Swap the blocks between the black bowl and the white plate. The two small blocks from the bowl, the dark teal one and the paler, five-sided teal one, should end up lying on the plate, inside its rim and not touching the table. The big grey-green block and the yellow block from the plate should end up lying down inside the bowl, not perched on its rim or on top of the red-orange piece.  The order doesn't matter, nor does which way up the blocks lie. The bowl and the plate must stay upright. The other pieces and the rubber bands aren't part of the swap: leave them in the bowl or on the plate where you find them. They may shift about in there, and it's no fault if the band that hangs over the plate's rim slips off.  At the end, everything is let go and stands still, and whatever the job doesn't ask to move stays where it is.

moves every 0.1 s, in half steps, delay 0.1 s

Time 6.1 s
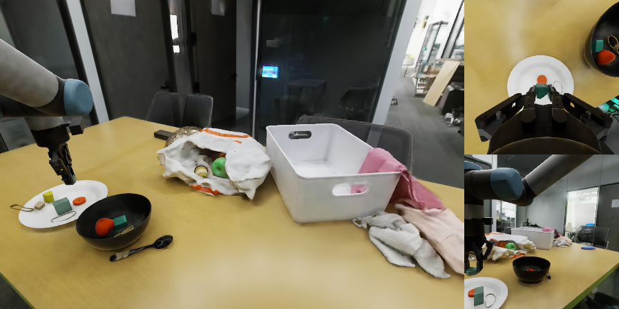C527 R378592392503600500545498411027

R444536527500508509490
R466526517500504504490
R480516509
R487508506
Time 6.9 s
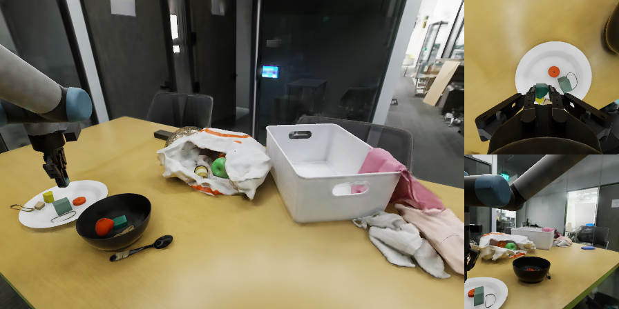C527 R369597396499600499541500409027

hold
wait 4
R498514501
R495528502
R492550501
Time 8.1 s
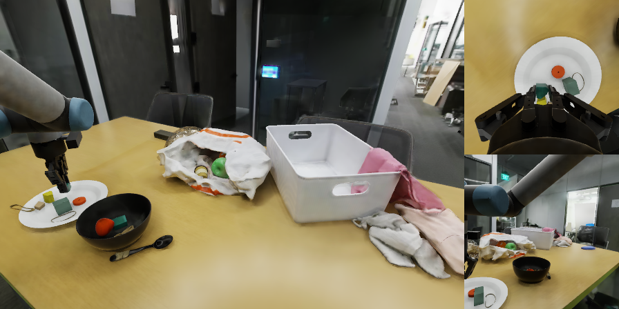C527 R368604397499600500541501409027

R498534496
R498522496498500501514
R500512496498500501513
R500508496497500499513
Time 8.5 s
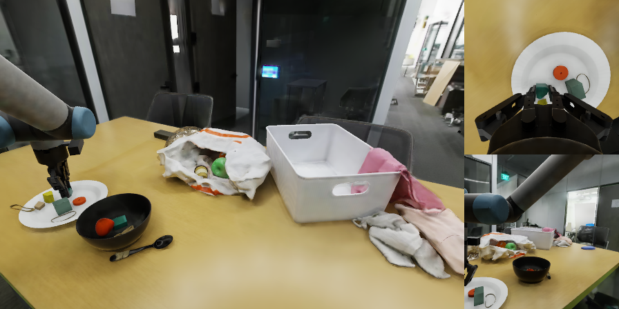C527 R367608397498600500541501409027

R500504496497500499513
R500504496497500499509
hold
hold
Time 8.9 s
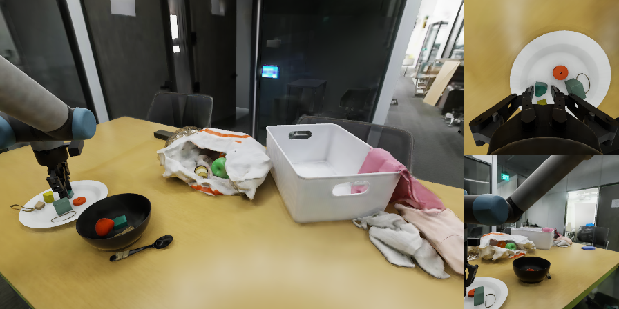C527 R367609397498600499541500409040

hold
hold
R496482500503496501500
R490464498503492501500
R477452493503462503500
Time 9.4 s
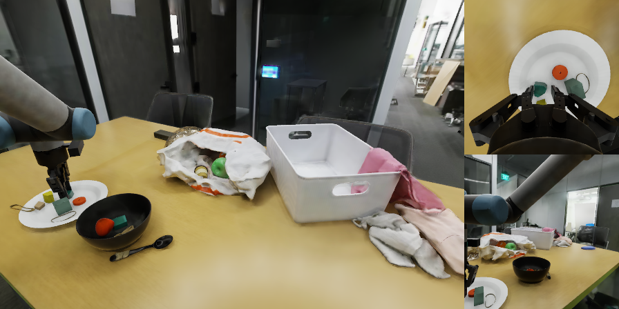C527 R367609397498600499541499409040

R466442487504436505500
R456446485506406508500
R450450481507388510500
R452460482504396509500
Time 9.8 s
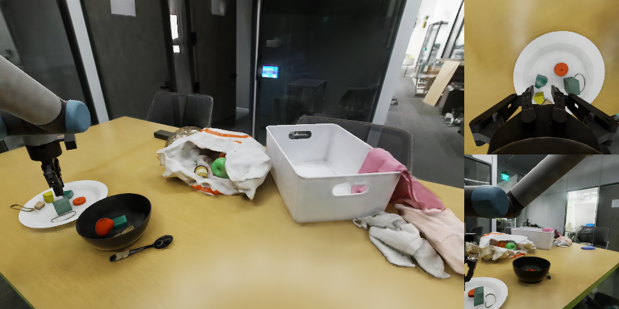C527 R364604395497600499560501420040

R456466485503412507500
R468476488502440505500
R480482494503464503500
R488488497503480503500
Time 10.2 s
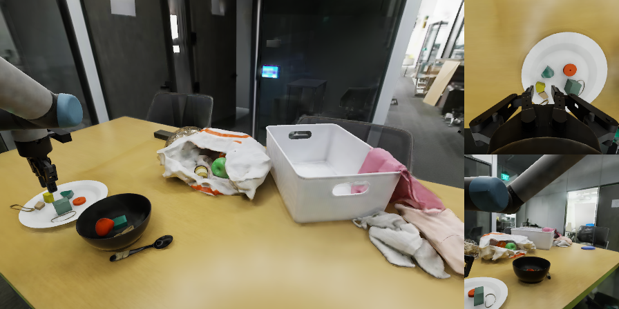C527 R359600393494600499585504448040

R493490499503490501500
R496492500
R497492499
R498494501
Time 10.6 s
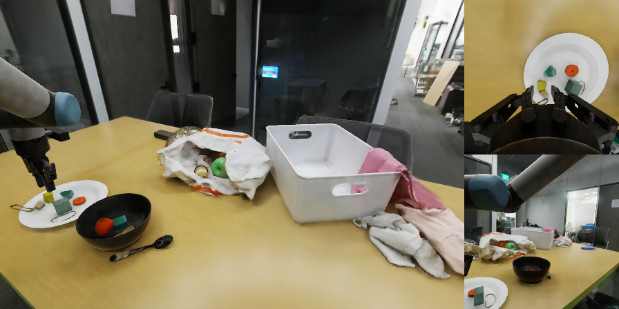C527 R358599393494600499588505453040

R500496500
hold
hold
hold
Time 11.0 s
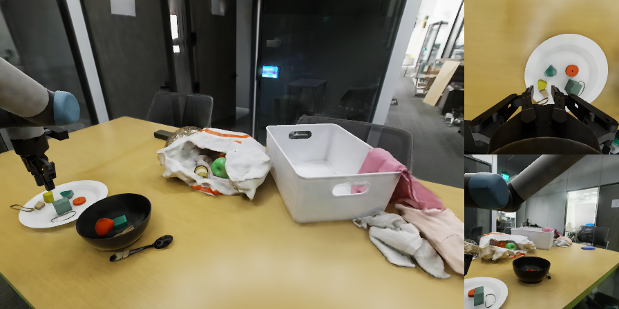C527 R358599393494600499589505454040

hold
R500516500498506501500
R498532501499512503500
R498544501499514503500
R497554499498514501500
R499552498498512501500
R499546498498508501500
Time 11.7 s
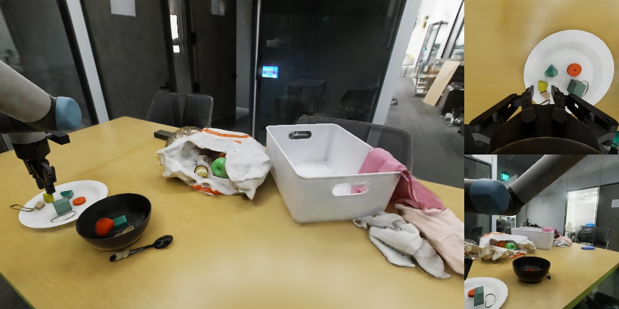C527 R357602393493600500586506450040

R499538498
R500528500
R500520500
R502514499
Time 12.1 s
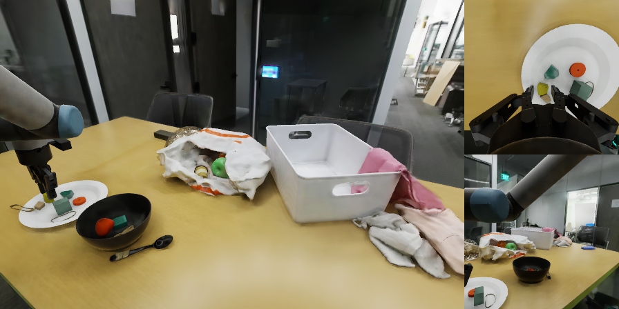C527 R357606393492600500585506448040

R502508499497500499460
R502506499497500499460
R502504499497500499460
hold
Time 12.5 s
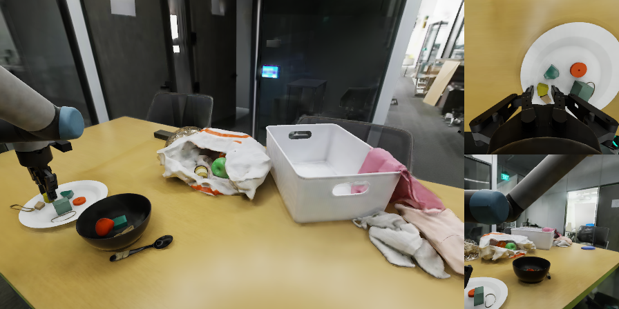C527 R357607393492600499585506448033

R501500502500500500473
R501500502500500500475
R501498502500500500475
R506480499502500499475
R511462500
R537432490
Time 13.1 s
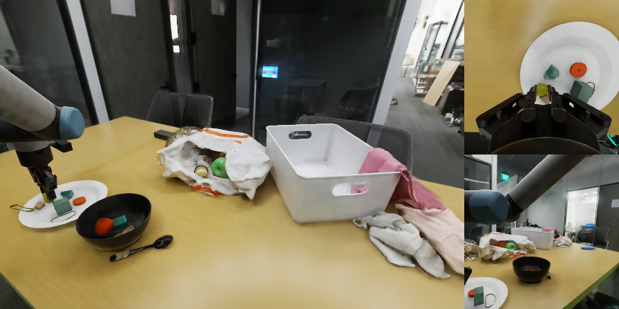C527 R357607393493600499585506447025

R562404481503502497490
R602400463504506494490
R635402448505510491490
R662420436506514489490
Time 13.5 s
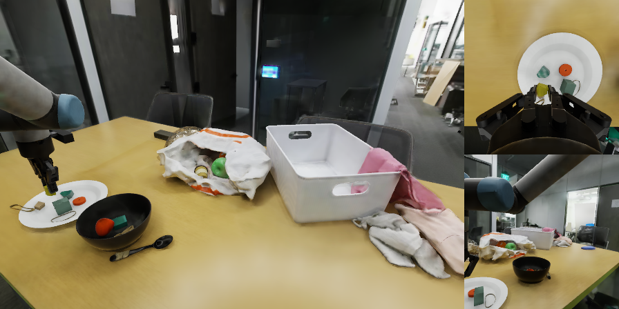C527 R364598391494600499584505447025

R678436429505516487490
R689452424507518486490
R692462420506518484490
R696468419508520483490
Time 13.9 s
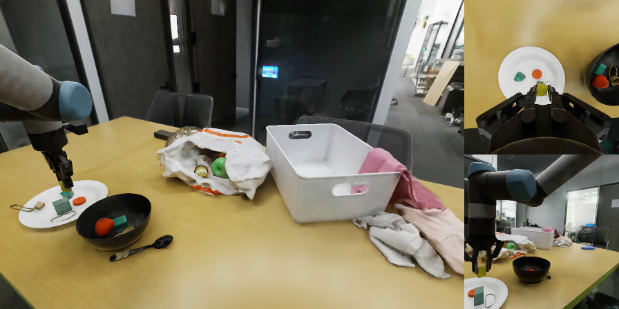C527 R384590383499600502581502441025

R696472419508520483490
R696476419508520483490
R694478419508518483490
R678488427508518483490
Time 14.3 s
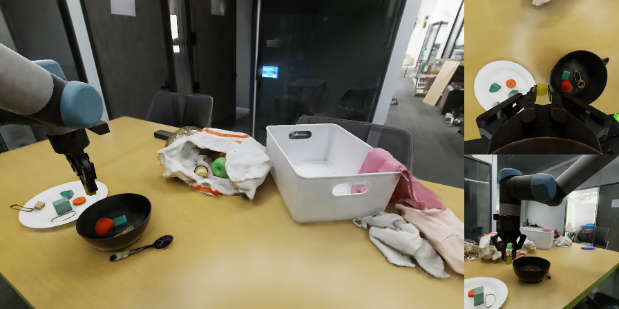C527 R408587374506600504576498435025

R663496433506516484490
R627508450505514487490
R597518463504510489490
R562516477504506494490
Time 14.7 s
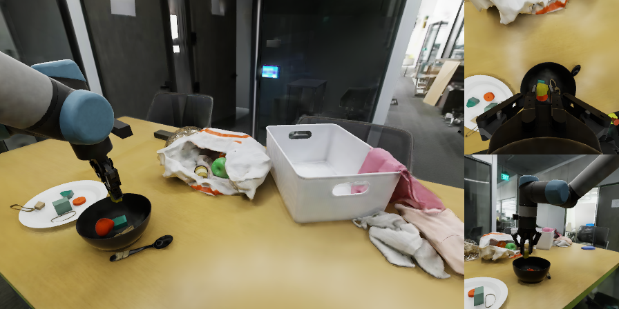C527 R427587366512599506571495430025

R535512486503504497490
R518506492
R509502496
R503500497
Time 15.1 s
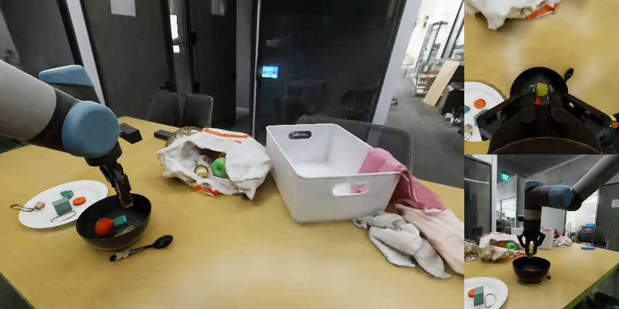C527 R433589364514599507569495428025

hold
hold
hold
hold
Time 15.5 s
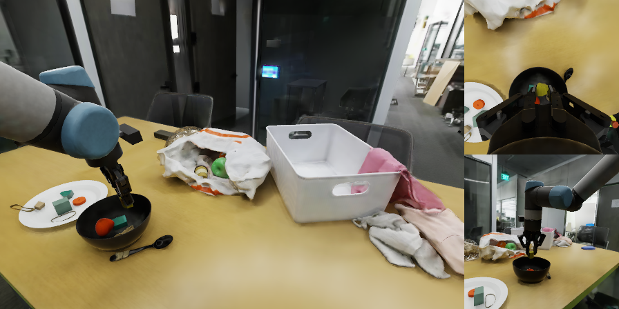C527 R434589364514599507569495428025

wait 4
R505520502
R510540502500504500490
R517574503
R522600505500506500490
R521600504
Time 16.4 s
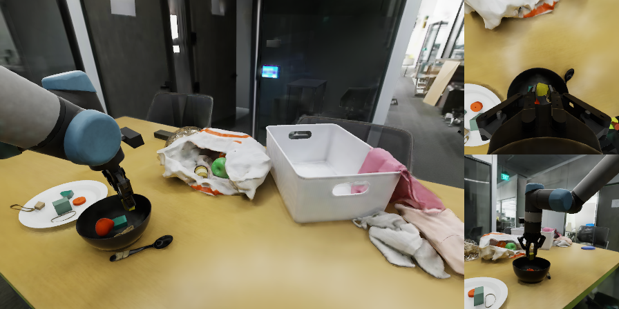C527 R435592364515599507569495427025

R519592503
R512568501
R509548500
R504528500498502501514
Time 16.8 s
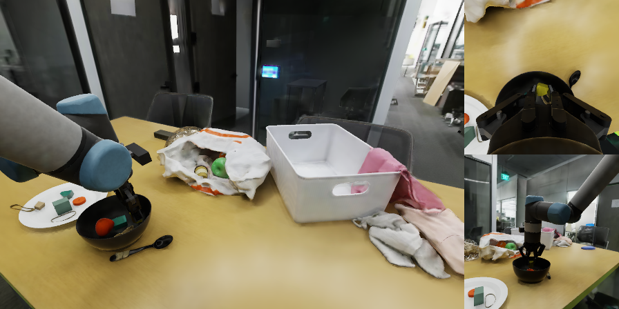C527 R437603365515599507567495426025

R502516499498502501510
R502508499498502501510
R502506499498500501510
R500504500498500501506
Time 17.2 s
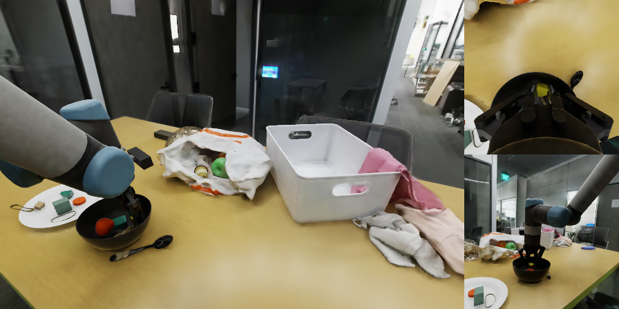C527 R437605365515599507567495426032

hold
hold
R493480499502502504500
R484460498502502505500
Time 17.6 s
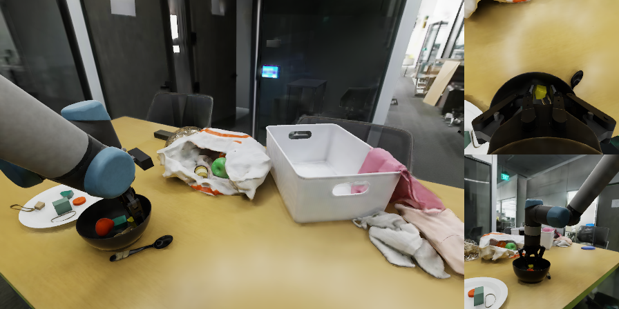C527 R437606365515599506567495426035

R461434496506512519505
R438414495511520530505
R432416495513522534505
R434426495512522532505
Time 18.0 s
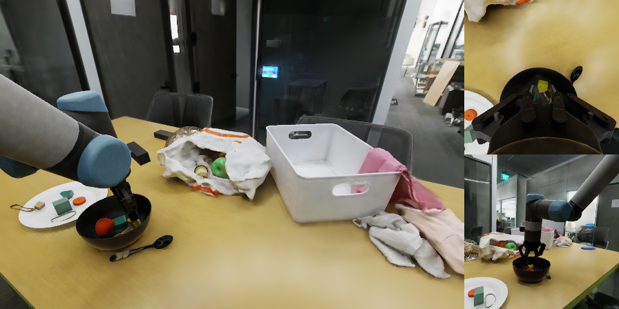C527 R433600364509599507564500424037

R450446496509516525500
R469464499507510515500
R482478499504506509500
R492488501
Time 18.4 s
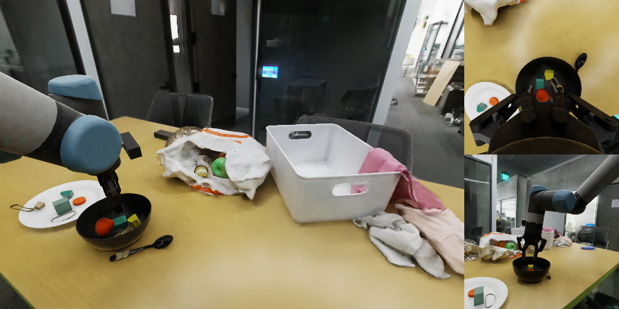C527 R427593363498599511558510419040

R496492502
R498494501
R498496501
hold
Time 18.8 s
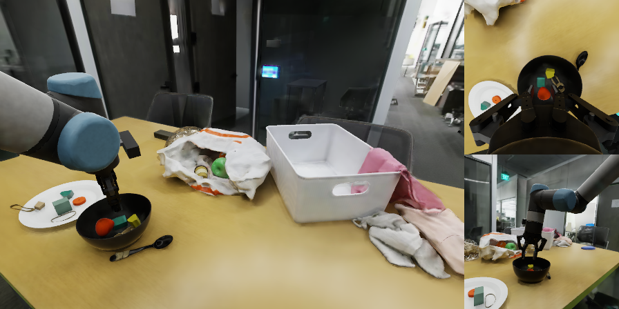C527 R426592363497599512557511419040

hold
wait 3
R499518503
R496534506501498497500
R493562510
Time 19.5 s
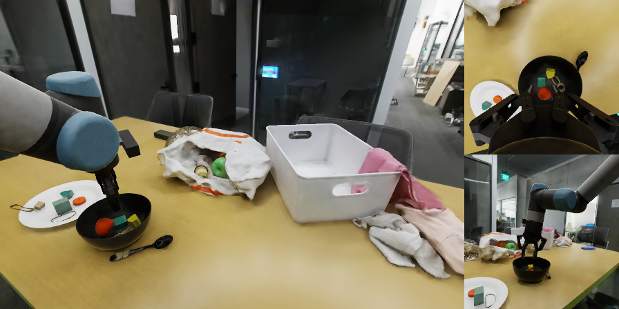C527 R426592364497599512557512419040

R491586513
R492590512
R492588510
R494574507
